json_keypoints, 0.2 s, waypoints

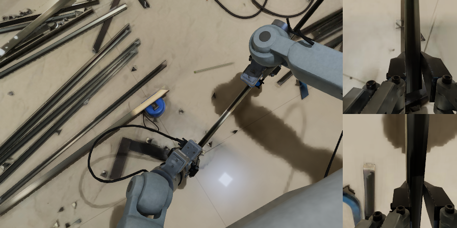R 409 -414 71, 11 -26 -96, 93 38 0, 15. L 287 -109 66, 24 -60 -76, -93 -37 0, 16. Camera 124 63 1184, 25 -14 -96, -48 -88 0
{"right": {"points": [396.0, -382.3, 185.6, 392.2, -420.7, 70.5, 425.1, -407.3, 70.5]}, "left": {"points": [258.6, -36.7, 157.7, 270.8, -115.6, 66.4, 303.8, -102.4, 66.3]}}

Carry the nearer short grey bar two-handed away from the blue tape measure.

{"right": {"points": [416.9, -397.2, 186.5, 420.8, -433.2, 71.6, 439.2, -425.3, 71.5]}, "left": {"points": [266.9, -55.9, 157.1, 288.7, -132.1, 66.5, 307.1, -124.1, 66.4]}}
